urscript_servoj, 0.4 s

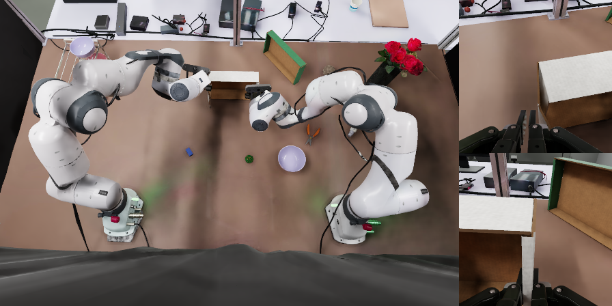R joints 12 48 34 -106 -124 124 129, 619 -107 62, 87 -2 -50, 2 -100 7, 10. L joints -11 23 -20 -119 92 163 -101, 583 176 142, 62 -13 -77, -20 -98 0, 8. Camera -147 4 1219, 32 2 -95, 3 -100 -1
servoj([0.2077, 0.8443, 0.5910, -1.8438, -2.1697, 2.1587, 2.2463]) # right
rq_move(225) # right
servoj([-0.1947, 0.4003, -0.3485, -2.0761, 1.6048, 2.8420, -1.7641]) # left
rq_move(233) # left

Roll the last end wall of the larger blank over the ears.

servoj([0.2071, 0.8449, 0.5919, -1.8490, -2.1724, 2.1577, 2.2526]) # right
rq_move(254) # right
servoj([-0.2925, 0.3758, -0.3446, -2.1541, 2.0856, 2.6808, -2.3127]) # left
rq_move(133) # left
